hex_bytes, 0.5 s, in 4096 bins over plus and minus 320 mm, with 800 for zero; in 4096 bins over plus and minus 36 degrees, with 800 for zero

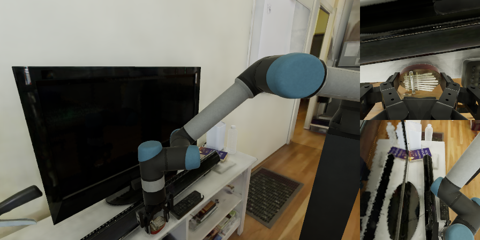R -81 534 485, 5 100 -5, 77 -1 64, 65. Camera 868, 0 29 96, 100 0 0

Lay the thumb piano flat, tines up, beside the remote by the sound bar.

811802820800800800B43
